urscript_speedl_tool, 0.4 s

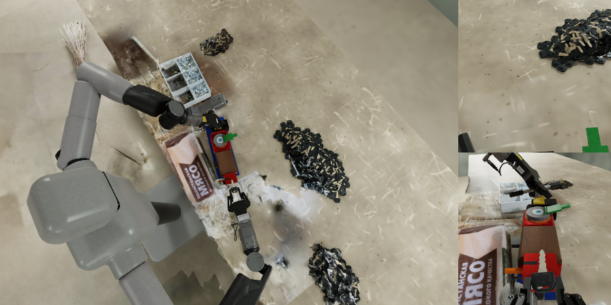R 32 894 65, -26 25 93, 97 2 26, 26. L -21 905 361, 65 74 18, 27 1 -96, 0. Camera 1046, 1 97 24, 100 -1 0

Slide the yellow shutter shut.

speedl(in_tool([0.000, 0.000, 0.000, 0.00, 0.00, 0.00]), a=5) # right
rq_move(255) # right
speedl(in_tool([0.032, 0.001, -0.017, 0.00, 0.00, 0.00]), a=5) # left
rq_move(255) # left
